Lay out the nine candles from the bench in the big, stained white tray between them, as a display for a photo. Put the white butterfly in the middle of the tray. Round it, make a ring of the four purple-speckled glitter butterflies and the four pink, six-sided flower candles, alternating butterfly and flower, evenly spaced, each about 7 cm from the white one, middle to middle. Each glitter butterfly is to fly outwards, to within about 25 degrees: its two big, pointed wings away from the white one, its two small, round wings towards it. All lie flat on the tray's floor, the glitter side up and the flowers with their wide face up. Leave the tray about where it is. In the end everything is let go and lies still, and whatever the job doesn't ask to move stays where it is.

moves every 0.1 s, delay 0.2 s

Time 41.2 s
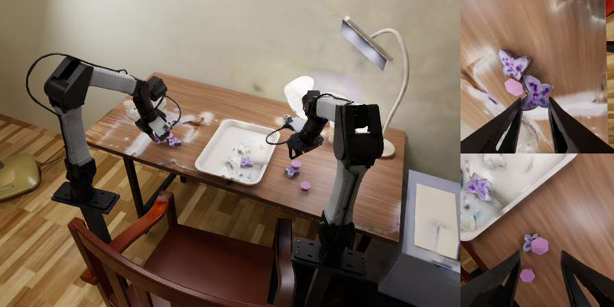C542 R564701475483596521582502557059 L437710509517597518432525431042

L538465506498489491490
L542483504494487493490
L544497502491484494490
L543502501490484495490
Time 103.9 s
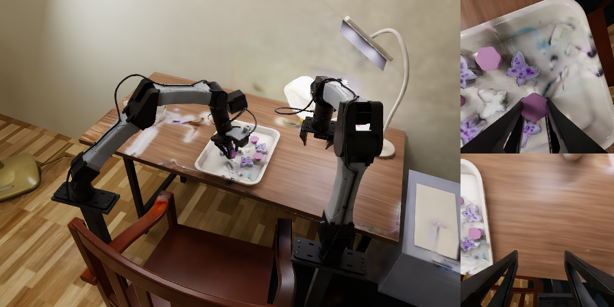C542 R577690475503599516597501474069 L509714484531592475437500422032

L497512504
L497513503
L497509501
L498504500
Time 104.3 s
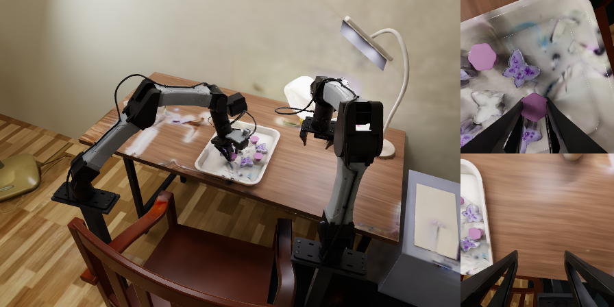C542 R577690475503599516597501474069 L509716484531592475437500422032

L498504500
L498504500
L498504500
L498504501
L498504501
L498504501
L498504501
L498504501
L498504500
L499503500
hold
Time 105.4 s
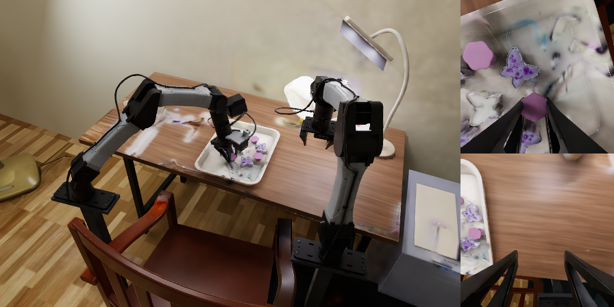C542 R577690475503599516597501474069 L509717484531592475437500422032

hold
L500501501500499500519
L500501501500499500519
L499501500500499500512
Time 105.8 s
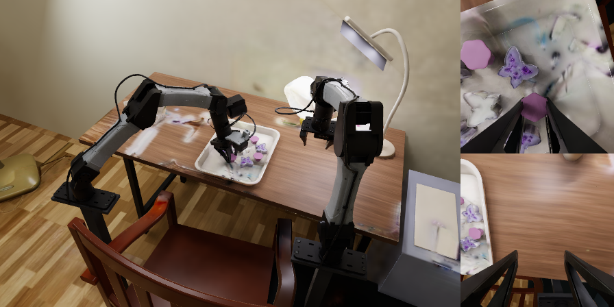C542 R577690475503599516597501474069 L509718484530592475437500422035

hold
hold
L501497501
L506476504502499496500
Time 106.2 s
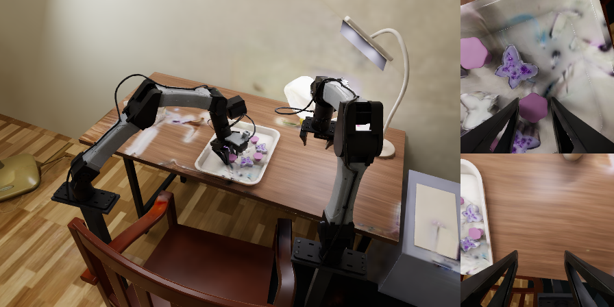C542 R577690475503599516597501474069 L509719484530592475437499422049

L511456507504499493500
L510439506504499493500
L508429506504499493500
L497428512504493494500
L488432520504486495500
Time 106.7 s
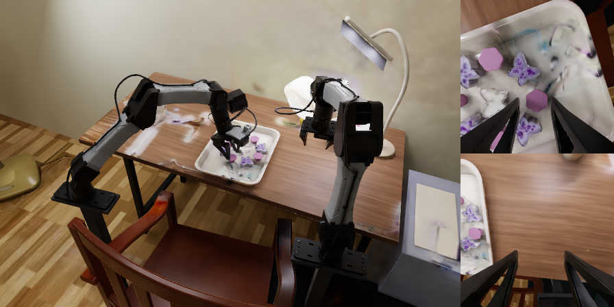C542 R577690475503599516597501474069 L510710484531592476437501422049

L473447525502481498521
L467451530503479497521
L465459526503481498510
L464474523502482499500
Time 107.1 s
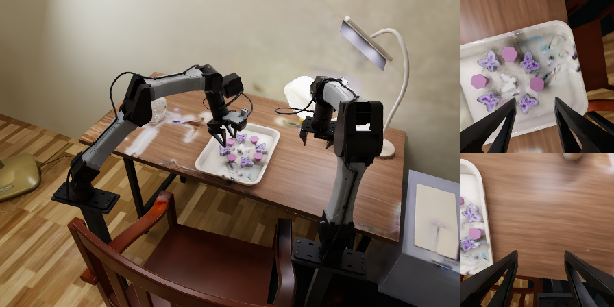C542 R577690475503599516597501474069 L506698487532592478444500417060

L463487521501482500500
L463493520500483501500
L464490520501483500500
L468487519502485499500
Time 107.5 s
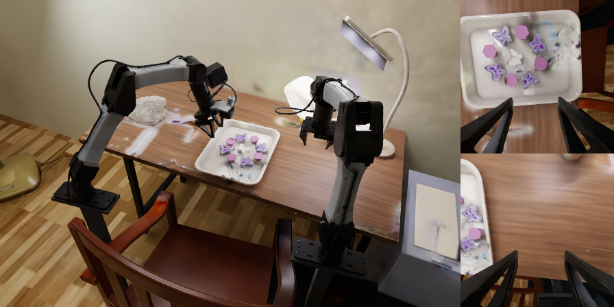C542 R577690475503599516597501474069 L493693496535592485463499407070

L472485516502486499500
L477484514502488498500
L484485510503492498500
L486484509503491498500
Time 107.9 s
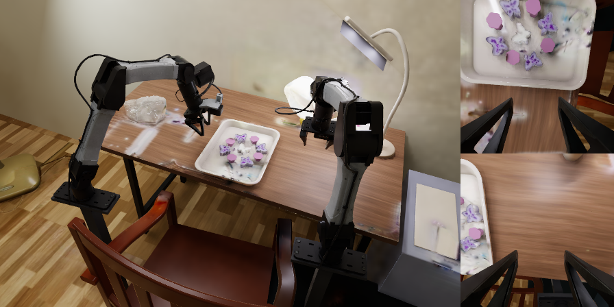C542 R577690475503599516597501474069 L483695501535593489478497403070

L488484509503491498500
L488483509503490498500
L488483510504490498500
L489483509504491498500
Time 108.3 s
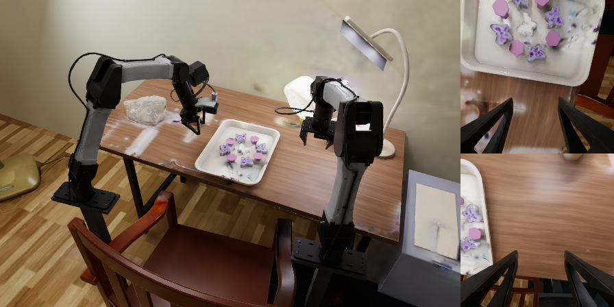C542 R577690475503599516597501474069 L480695503535593492486497401070

L491483507504493498500
L494484505504495497500
L496484504503496497500
L498484501503498497500
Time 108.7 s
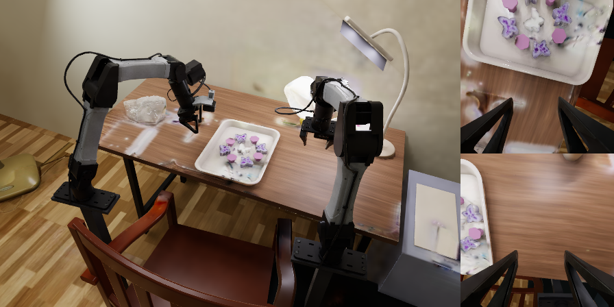C542 R577690475503599516597501474069 L477695504535593495493497400070

L500483499503500497500
L500483499503500497500
L500483500503500496500
L500483500503500496500
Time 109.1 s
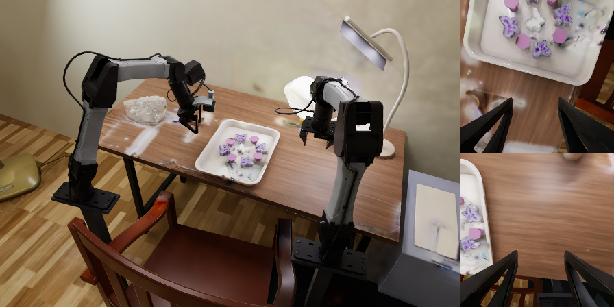C542 R577690475503599516597501474069 L477695504535593495494497400070

L500483500503500497500
L500483499503500497500
L500483500503500497500
L500483500503500497500
L500483500503500497500
L500483500503500497500
L499483501503500497500
L499485501503500497500
L500489500
L500494500
L500496500
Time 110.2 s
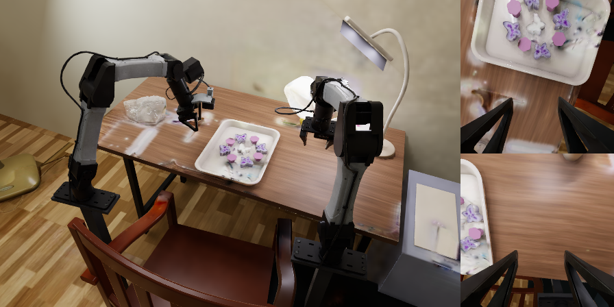C542 R577690475503599516597501474069 L477692504537593497494499400070

L500496500
L500496500
L499496501
L499496501
L500496500
L500496500
L500496500
L500496500
L500496500
L500496500
L500496500
L500497501
L500499501
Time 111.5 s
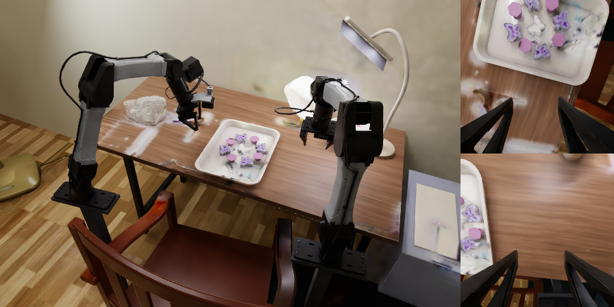C542 R577690475503599516597501474069 L477691504538592497494500400070

hold
hold
hold
hold
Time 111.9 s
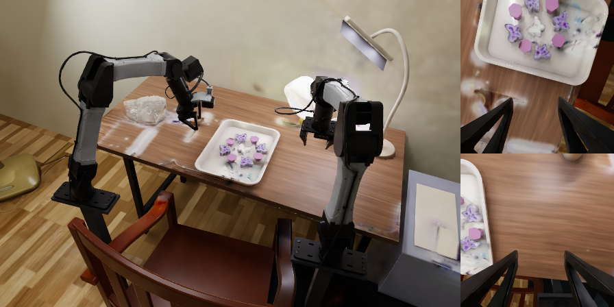C542 R577690475503599516597501474069 L477691504538592498494500400070

hold
hold
hold
hold
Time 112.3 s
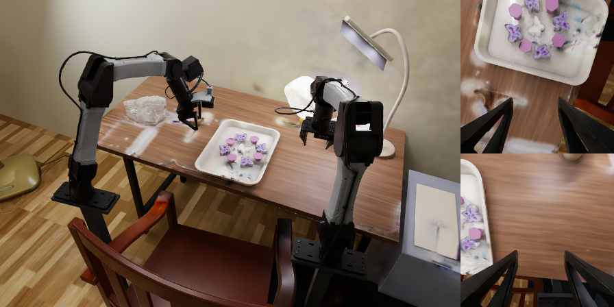C542 R577690475503599516597501474069 L477691504538592498494500400070

done
